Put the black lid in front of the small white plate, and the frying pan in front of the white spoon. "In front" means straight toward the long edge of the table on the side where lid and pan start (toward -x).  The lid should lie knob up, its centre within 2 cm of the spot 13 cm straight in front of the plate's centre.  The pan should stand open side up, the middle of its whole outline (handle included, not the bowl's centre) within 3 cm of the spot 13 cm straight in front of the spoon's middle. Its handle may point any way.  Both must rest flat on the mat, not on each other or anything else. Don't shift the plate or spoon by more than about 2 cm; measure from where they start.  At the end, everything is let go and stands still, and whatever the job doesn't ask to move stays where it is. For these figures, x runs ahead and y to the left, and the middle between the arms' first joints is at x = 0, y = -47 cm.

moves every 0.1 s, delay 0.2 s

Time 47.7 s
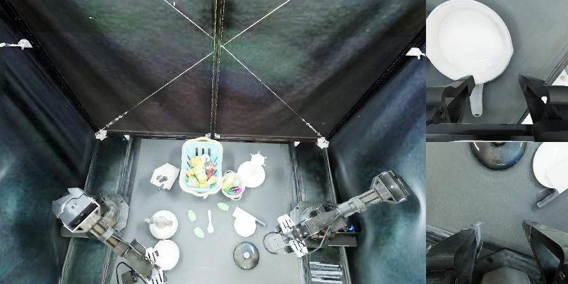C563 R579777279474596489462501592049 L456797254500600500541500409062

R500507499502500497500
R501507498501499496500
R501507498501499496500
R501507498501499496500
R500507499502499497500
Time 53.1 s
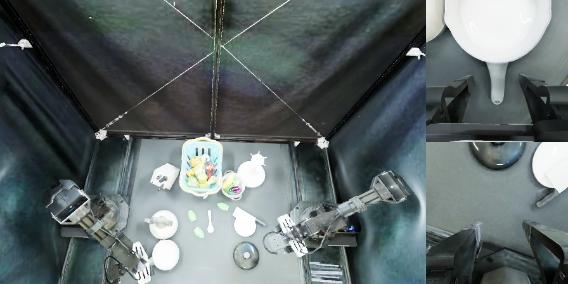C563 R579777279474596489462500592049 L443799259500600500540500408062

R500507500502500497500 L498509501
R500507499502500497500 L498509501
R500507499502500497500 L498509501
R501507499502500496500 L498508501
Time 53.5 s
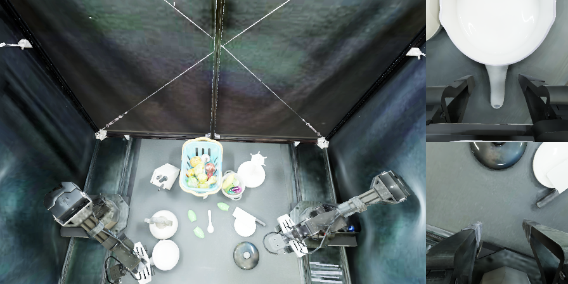C563 R579777279474596489462500592049 L443802259500600500540500408062

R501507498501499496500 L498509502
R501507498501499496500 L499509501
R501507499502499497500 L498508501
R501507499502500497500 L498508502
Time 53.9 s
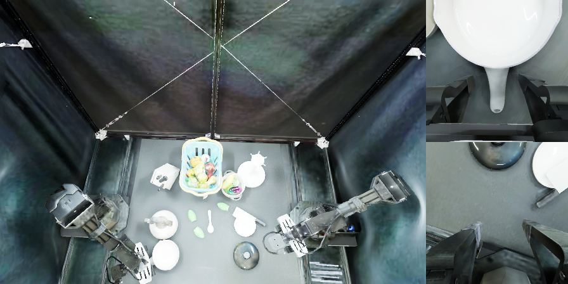C563 R579777279474596489462501592049 L443805259500600500540500408062

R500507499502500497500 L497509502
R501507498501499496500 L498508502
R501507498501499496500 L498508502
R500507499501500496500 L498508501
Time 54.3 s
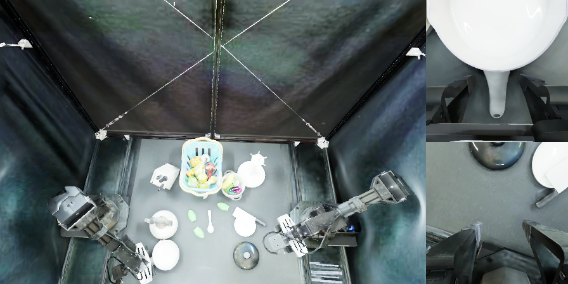C563 R579777279473596489462500593049 L443807259500600500540500408062

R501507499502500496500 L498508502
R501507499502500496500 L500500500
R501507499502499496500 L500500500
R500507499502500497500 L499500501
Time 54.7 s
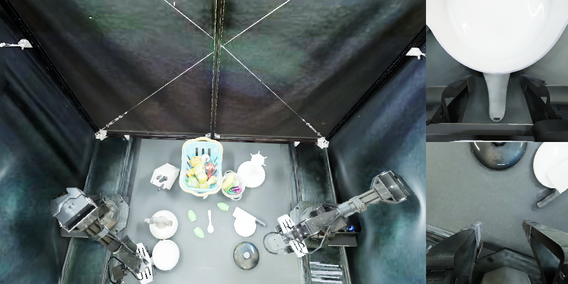C563 R579777279474596488462501592049 L443809259500600500540500408062

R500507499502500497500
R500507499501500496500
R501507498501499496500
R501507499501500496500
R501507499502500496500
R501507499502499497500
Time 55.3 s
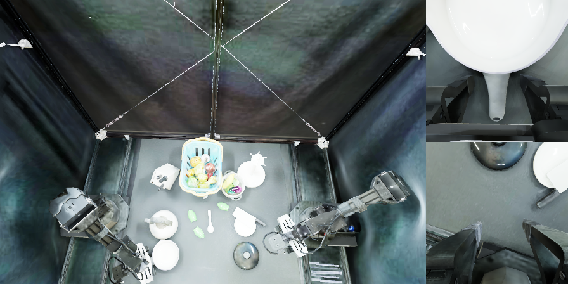C563 R579777279474596488462501592049 L443809259500600500540500408062

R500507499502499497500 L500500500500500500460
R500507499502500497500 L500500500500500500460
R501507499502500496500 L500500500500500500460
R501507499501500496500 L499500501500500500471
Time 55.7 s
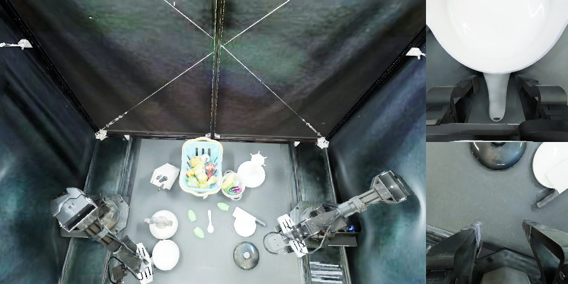C563 R579777279473596489462500592049 L443809259500600500540500408038

R501507498501499496500 L499500501500500500475
R501507499501499496500 L499500501500500500475
R501507499502499496500 L499500501500500500475
R501507499502500497500 L499486501500500501490
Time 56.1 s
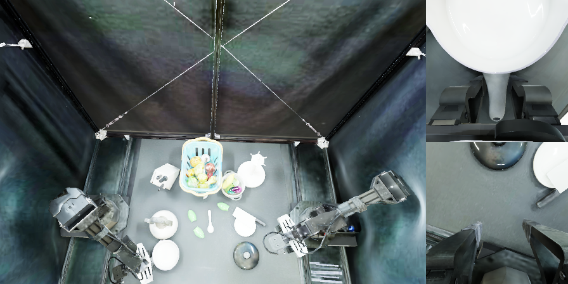C563 R579777279474596488462501592049 L443809259500600500540500408025

R500507500502500497500 L499472501
R500507499501500497500 L515459501499500502490
R500507499501500496500 L531453501
R501507499502500496500 L542467504497498501490
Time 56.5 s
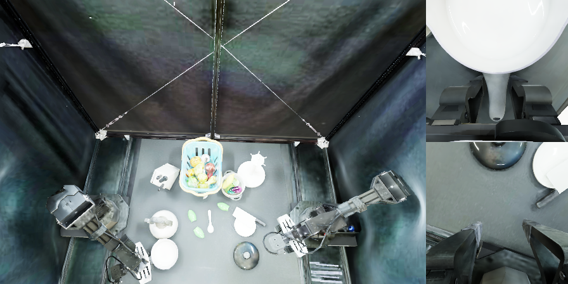C563 R579777279473596489462500592049 L442804260498600501539502408025

R501507499502500496500 L546482505497498500490
R501507499502500496500 L546492505498498501490
R501507499502500496500 L534495504
R501507499502500496500 L534496503
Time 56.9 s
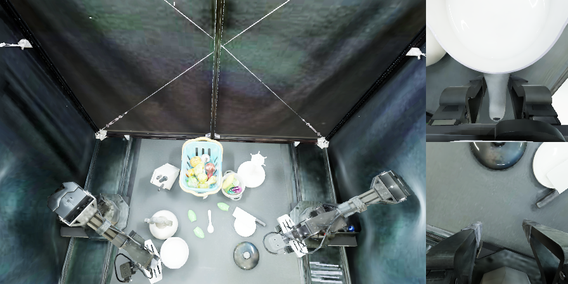C563 R579777279474596489462500592049 L455795261496600500539501408025

R501507499501499496500 L538496503
R501507499501499496500 L544496505498499500490
R500507498501500497500 L534496505
R500507499502500497500 L534496504
